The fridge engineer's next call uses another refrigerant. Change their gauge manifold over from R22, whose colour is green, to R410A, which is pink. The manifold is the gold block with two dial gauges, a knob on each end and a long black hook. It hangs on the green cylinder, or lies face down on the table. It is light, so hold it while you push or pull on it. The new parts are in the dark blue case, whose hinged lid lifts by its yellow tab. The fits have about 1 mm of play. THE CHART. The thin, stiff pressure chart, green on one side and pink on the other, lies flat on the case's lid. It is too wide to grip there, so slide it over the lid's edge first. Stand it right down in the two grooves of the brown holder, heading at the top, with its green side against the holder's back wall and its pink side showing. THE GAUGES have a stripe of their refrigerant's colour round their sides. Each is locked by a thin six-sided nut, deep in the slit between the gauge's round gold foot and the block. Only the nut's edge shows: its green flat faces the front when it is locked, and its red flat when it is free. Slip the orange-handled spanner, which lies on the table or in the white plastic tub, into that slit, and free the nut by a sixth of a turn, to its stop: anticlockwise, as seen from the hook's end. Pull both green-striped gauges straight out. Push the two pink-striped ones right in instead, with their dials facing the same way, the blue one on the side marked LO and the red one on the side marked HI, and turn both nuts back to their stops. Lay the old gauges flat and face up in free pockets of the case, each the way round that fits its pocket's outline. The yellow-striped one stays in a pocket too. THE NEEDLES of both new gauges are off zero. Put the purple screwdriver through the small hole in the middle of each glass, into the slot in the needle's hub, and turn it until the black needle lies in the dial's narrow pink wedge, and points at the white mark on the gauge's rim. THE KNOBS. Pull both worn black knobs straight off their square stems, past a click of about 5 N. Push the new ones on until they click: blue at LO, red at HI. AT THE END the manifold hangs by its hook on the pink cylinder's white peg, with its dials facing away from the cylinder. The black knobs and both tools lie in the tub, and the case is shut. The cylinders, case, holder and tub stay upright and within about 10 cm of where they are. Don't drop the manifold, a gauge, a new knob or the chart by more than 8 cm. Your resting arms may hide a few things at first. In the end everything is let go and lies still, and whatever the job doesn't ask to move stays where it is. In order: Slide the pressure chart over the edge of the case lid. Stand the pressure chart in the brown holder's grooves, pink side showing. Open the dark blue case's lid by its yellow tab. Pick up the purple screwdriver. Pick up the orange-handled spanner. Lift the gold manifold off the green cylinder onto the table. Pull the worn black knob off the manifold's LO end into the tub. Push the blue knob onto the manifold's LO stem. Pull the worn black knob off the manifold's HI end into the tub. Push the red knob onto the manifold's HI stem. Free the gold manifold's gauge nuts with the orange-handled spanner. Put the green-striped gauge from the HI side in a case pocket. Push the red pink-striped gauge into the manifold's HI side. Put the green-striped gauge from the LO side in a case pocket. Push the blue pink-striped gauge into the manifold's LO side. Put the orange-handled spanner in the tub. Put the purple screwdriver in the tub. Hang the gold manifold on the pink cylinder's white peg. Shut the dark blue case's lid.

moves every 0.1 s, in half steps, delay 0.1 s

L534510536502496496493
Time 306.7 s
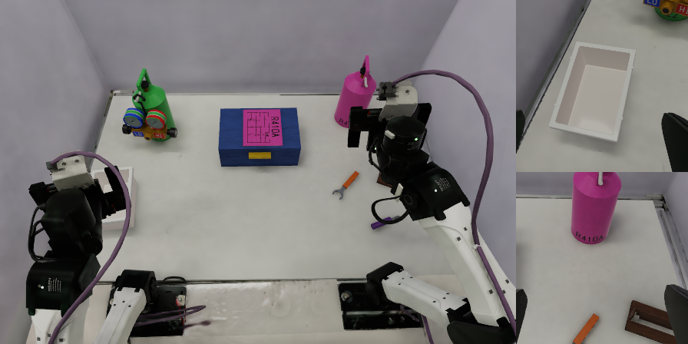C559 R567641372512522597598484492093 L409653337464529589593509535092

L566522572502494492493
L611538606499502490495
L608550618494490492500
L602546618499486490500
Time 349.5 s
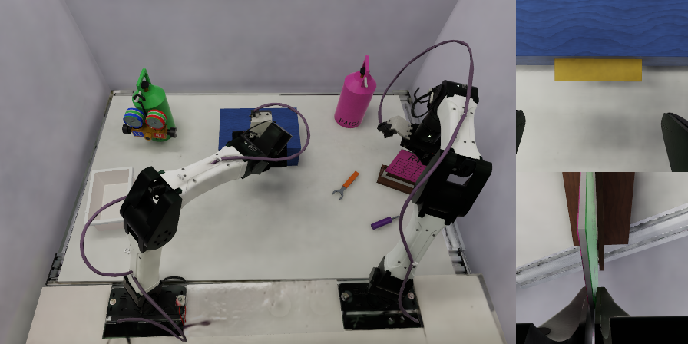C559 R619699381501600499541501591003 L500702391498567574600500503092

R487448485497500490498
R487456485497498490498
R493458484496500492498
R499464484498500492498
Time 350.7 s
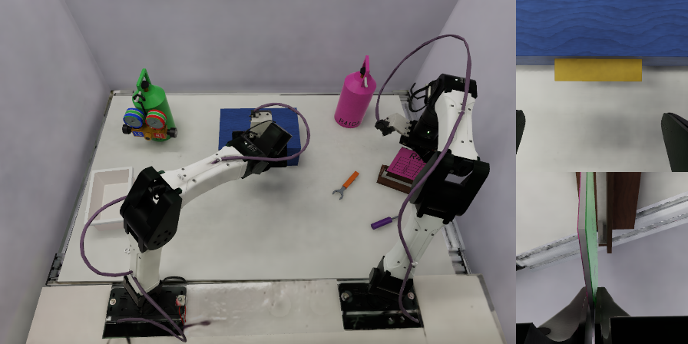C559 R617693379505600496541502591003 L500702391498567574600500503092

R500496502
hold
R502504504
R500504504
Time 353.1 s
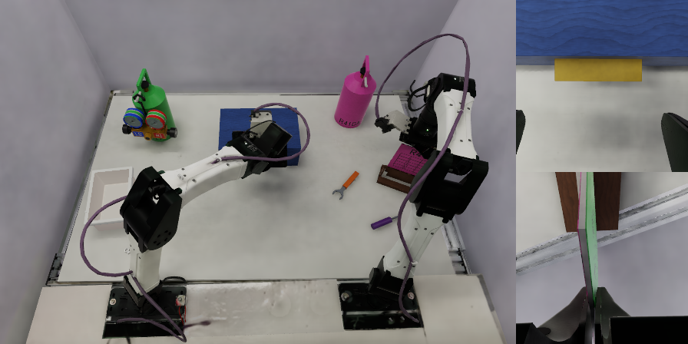C559 R618694383507600500541497591003 L500702391498567574600500503092

R504552496492500504498
R504554496490500503498
R506554496490500503498
R506554498488500503498
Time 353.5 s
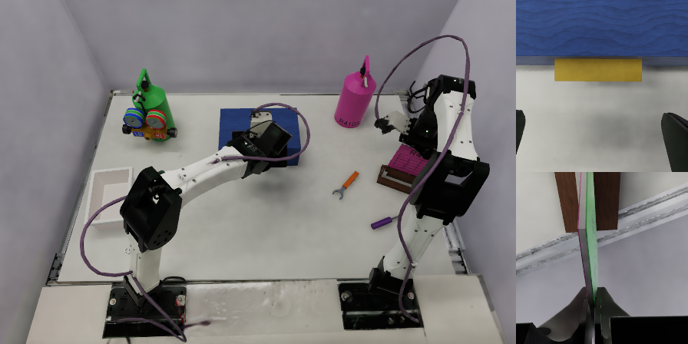C559 R618694383507600501541496591003 L500702391498567574600500503092

R506554498488500505498
R506552498488500505498
R506554498488500505498
R506554498488500505498
R504554498488500505498
R504554498488500505498
R504554498488500505498
R506554498488500505498
R506554498488500505498
R504554498488500505498
R504554498488500505498
R500500500500500500498
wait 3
R500492496498500502498
R499480490496500502498
R495484488494500502498
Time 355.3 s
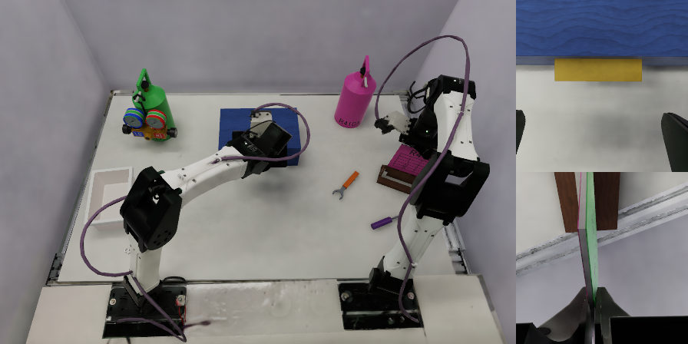C559 R618693383508600502541495591003 L500702391498567574600500503092

R493498482490500503498
R491514476486500505498
R491516479486500505498
R493514484488500505498
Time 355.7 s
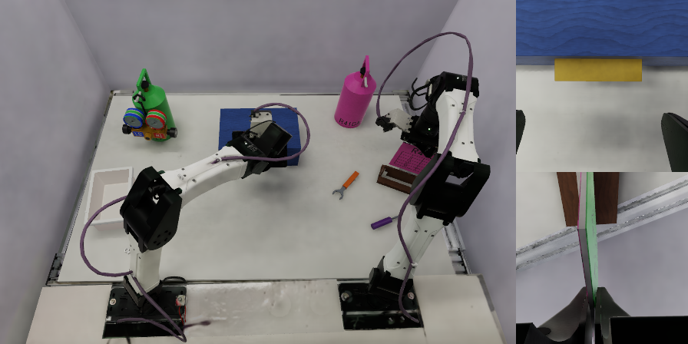C559 R618691382508600502541495591003 L500702391498567574600500503092

R495514486490500503498
R495514490492500504498
R496514492492500504498
R496514492492500504498
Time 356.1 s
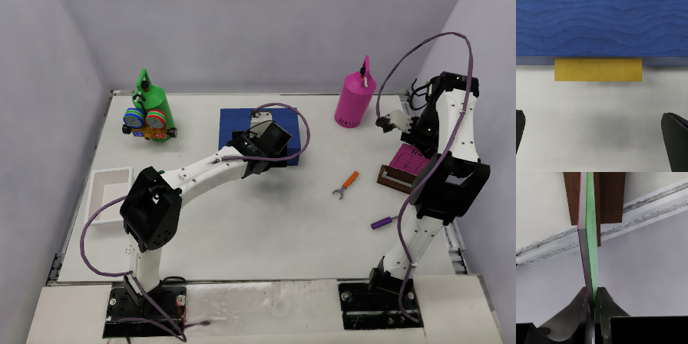C559 R618691381507600500541497591003 L500702391498567574600500503092

R496514492492500504498
R496514494494500504498
R498512498
R498510498
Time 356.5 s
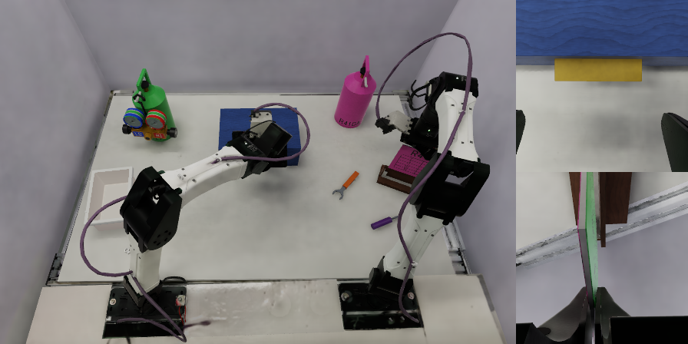C559 R618691380507600498541499591003 L500702391498567574600500503092

R498506498
R498504498
hold
hold
hold
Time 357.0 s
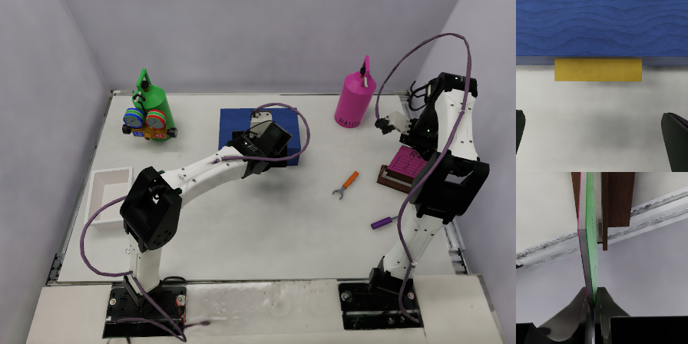C559 R617692380506600497541500591003 L500702391498567574600500503092

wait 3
R500506502
R498514504
R500516508
R501512514
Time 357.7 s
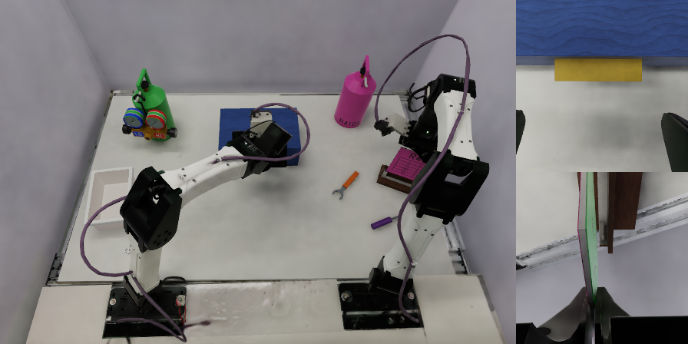C559 R617694379505600495541503591003 L500702391498567574600500503092

R505504522
R507504526
R507502526
R506494528508500496498
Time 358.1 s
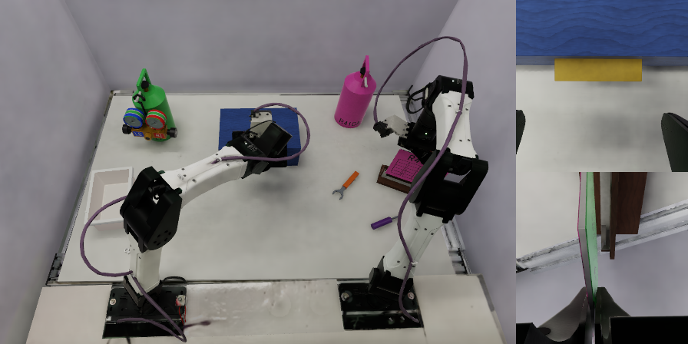C559 R617696380504600493541505591003 L500702391498567574600500503092

R506492528512500495498
R507496526512500495498
R505500522512500495498
R505506518510500497498
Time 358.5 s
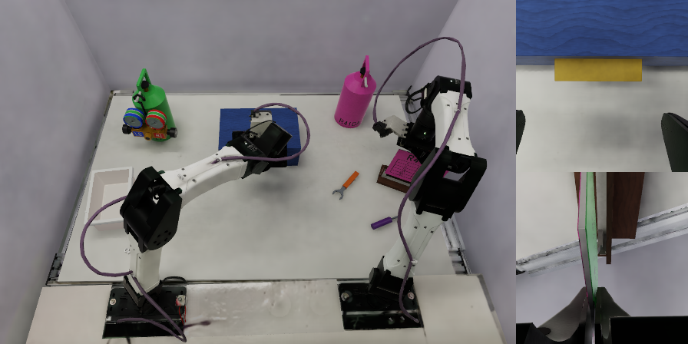C559 R617697381504600493541505591003 L500702391498567574600500503092

R505506518510500497498
R503504516510500497498
R501504512508500496498
R501502512508498496498
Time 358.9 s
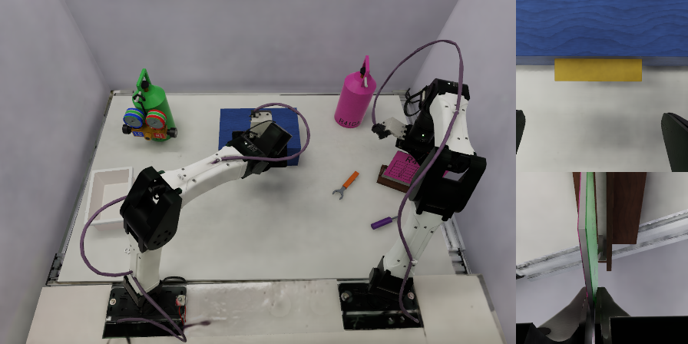C559 R617700381504600492541505591003 L500702391498567574600500503092

R501494512510498497498
R503488514510498497498
R503486512510498497498
R503484512510498497498
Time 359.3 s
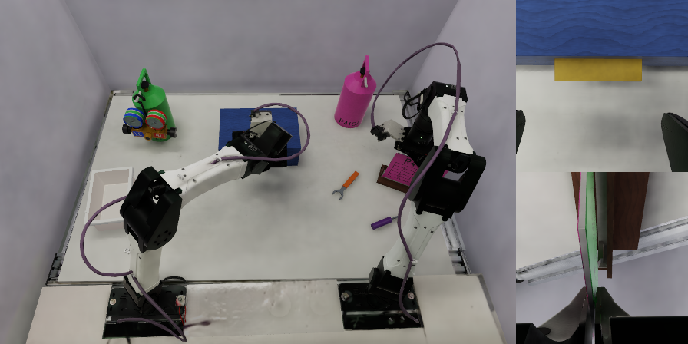C559 R617702381504600492541506591003 L500702391498567574600500503092

R501484512510498497498
R501484510510498497498
R501484510510500497498
R501484510508500496498
R501488510506500496498
R501492510
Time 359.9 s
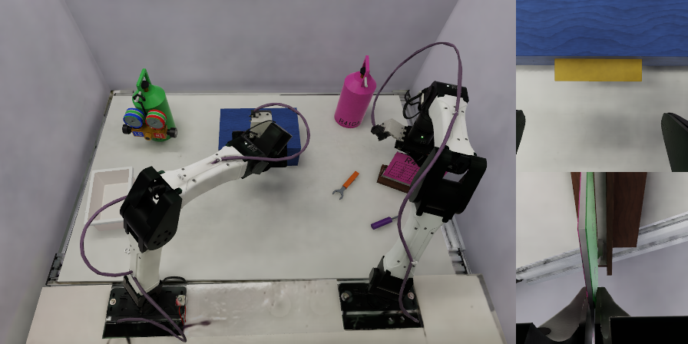C559 R617701381504600494541504591003 L500702391498567574600500503092

R503496510
R503496510
R504496508
R504496508
R504496508
R504496508
R504496506
R504498504
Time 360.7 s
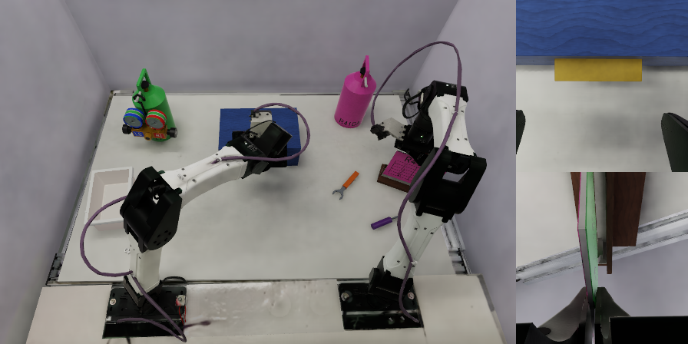C559 R617700382505600495541502591003 L500702391498567574600500503092

hold
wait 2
R500490494
R499478490496500502498
R497468486
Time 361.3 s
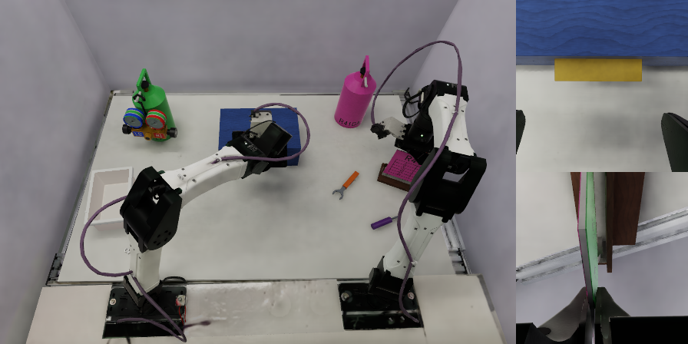C559 R617700382505600496541501591003 L500702391498567574600500503092

R495462480494500502498
R492468472490500503498
R488470459486500503498
R486470457486500503498
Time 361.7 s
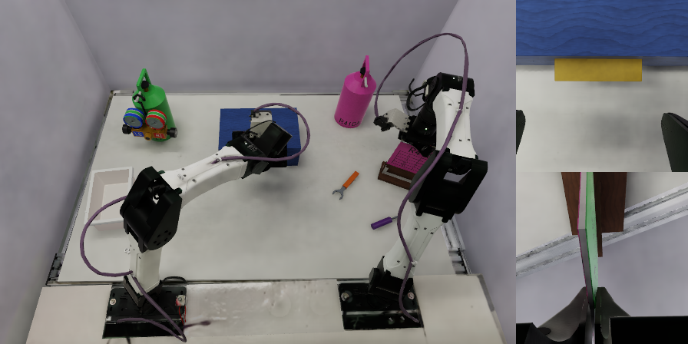C559 R618693385507600503541494591003 L500702391498567574600500503092

R486470455484500503498
R486480457484500505498
R488488459484500505498
R488502457482500505498
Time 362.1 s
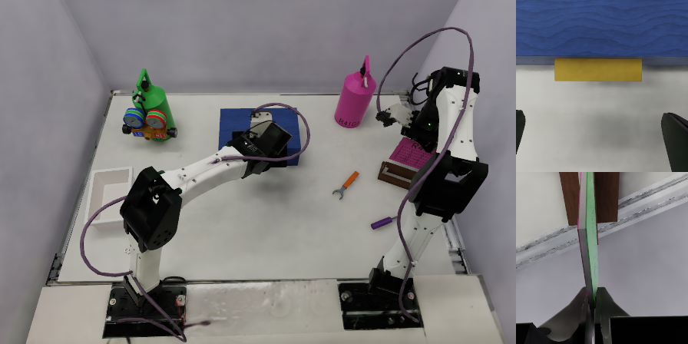C559 R618688385508600505541492591003 L500702391498567574600500503092

R488506459482500505498
R488506461484500505498
R488506461484500505498
R490506463484500505498
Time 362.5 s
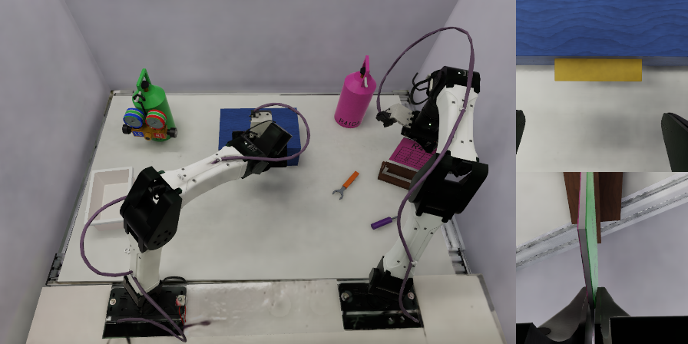C559 R618688384508600503541494591003 L500702391498567574600500503092

R492504470486500503498
R493506476490500503498
R497506486494500502498
R498504494
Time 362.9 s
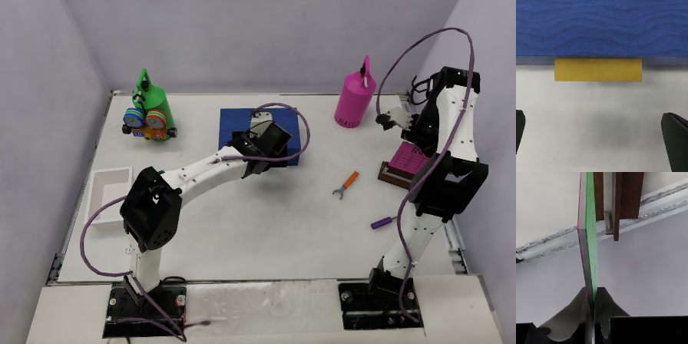C559 R617688380506600498541500591003 L500702391498567574600500503092

hold
R502500504
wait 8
R505504510
R509506519
R509506519
R509512521
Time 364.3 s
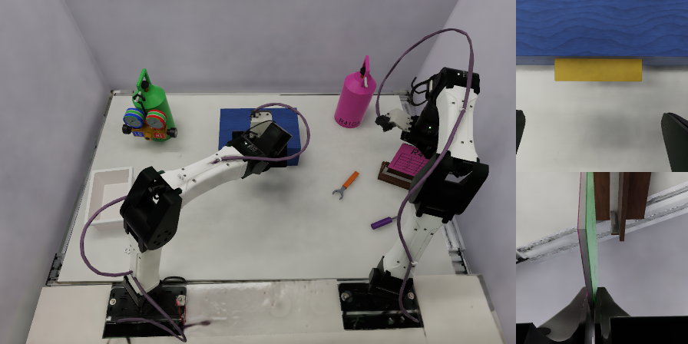C559 R616688380506600497541500591003 L500702391498567574600500503092

R509524519
R511532519
R511534519
R511538519
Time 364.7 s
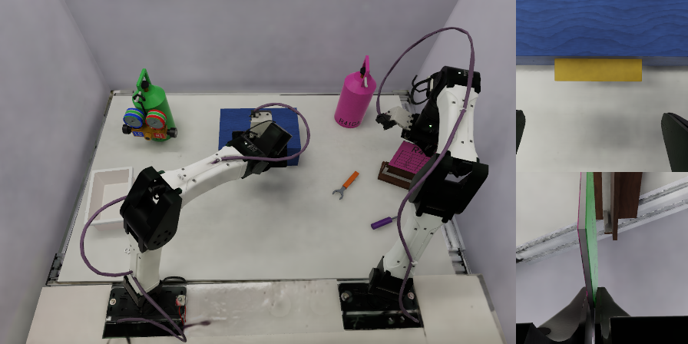C559 R617688381506600499541498591003 L500702391498567574600500503092

R509538517494500502498
R509534513494498502498
R508532508492498502498
R508530506492500502498
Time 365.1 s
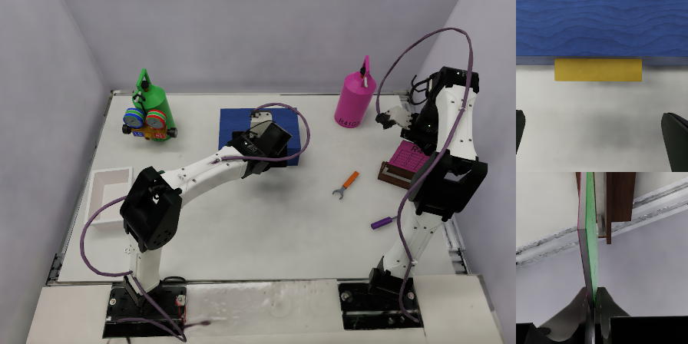C559 R617689383507600500541498591003 L500702391498567574600500503092

R506528504492500502498
R506528504492500504498
R506524504494500502498
R504514504
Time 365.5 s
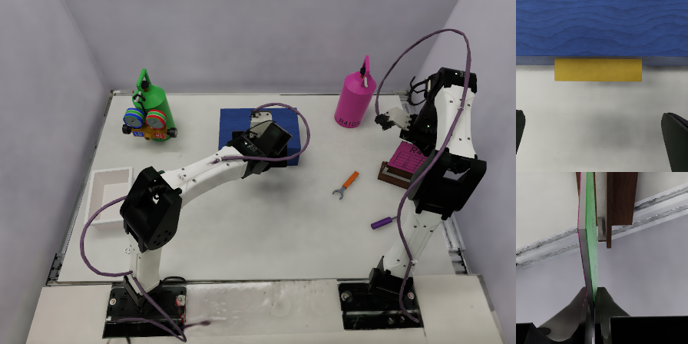C559 R618691383506600497540500591003 L500702391498567574600500503092

hold
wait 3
R506504498
R512508501
R516512499
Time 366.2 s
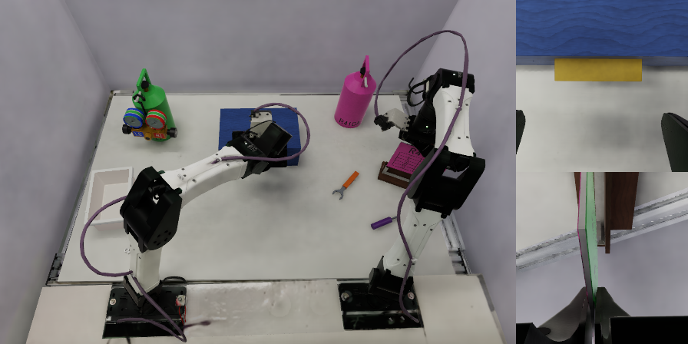C559 R618693384506600496540501592003 L500702391498567574600500503092

R520514495
R518514499
R514508505
R511502513
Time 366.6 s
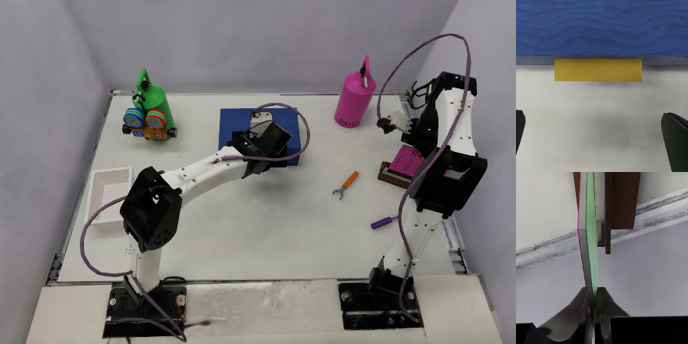C559 R620695383506600495540502592003 L500702391498567574600500503092

R511502519
R511500521
R511494519
R507496512506502498498
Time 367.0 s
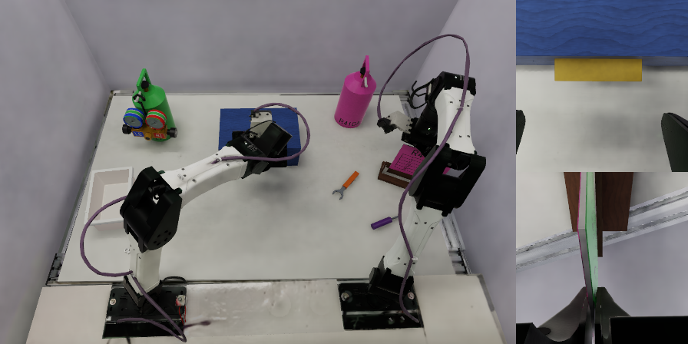C559 R622697385506600495540502592003 L500702391498567574600500503092

R507502510506502496498
R507508510506502498498
R506514508506502498498
R506516508506502498498
R506520506
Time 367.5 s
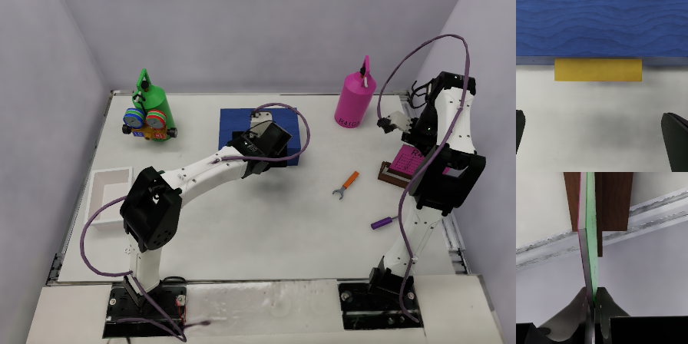C559 R622697385506600495540502592003 L500702391498567574600500503092

R506526506502502500498
R504528506
R506528506
R506528506
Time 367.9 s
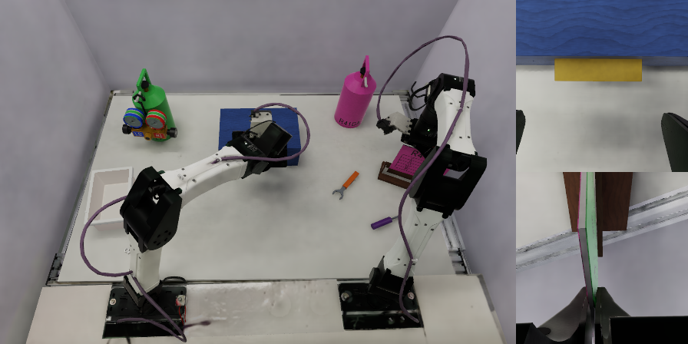C559 R621697385507600496539501592003 L500702391498567574600500503092

R506528506
R506528506
R508526506
R508526506
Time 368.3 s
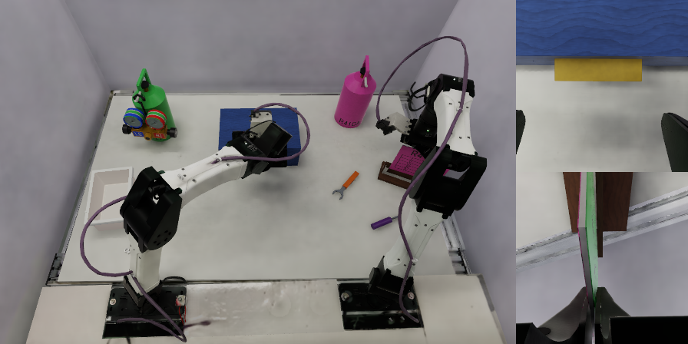C559 R621697384507600497539500592003 L500702391498567574600500503092

R508526506
R508526506
R508526506
R508526506
R508526506
R508526506
R508526506
R504514500498502502498
R502502496496502502498
R500490494
R496480492
R494470494500502504498
R489460489504502504498
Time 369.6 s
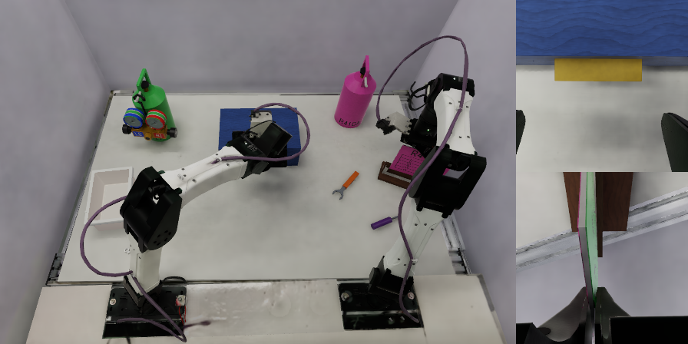C559 R621697385507600496539501592003 L500702391498567574600500503092

R488466491
R488476491
R490476495
R492476498506502504498
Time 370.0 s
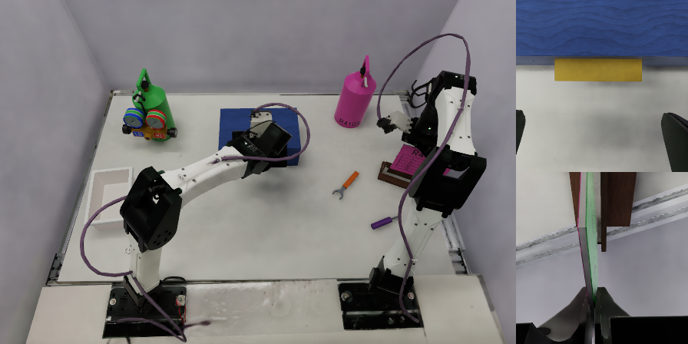C559 R621695384507600495539502592003 L500702391498567574600500503092

R492476498506502504498
R492476500506502504498
R494480498
R496486496
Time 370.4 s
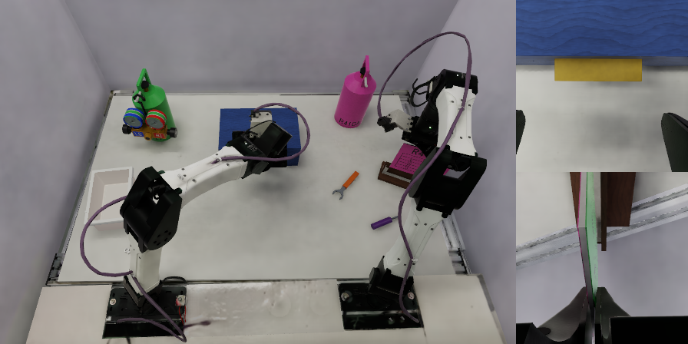C559 R620693384506600496539501592003 L500702391498567574600500503092

R496492496
R498492496
R500494498
R500494500
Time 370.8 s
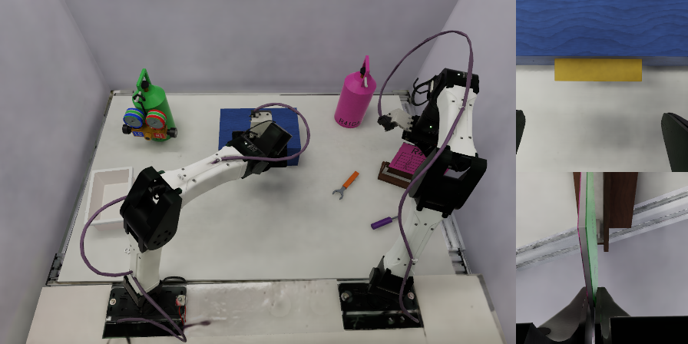C559 R620693384504600496539502592003 L500702391498567574600500503092

R502494500
hold
hold
hold
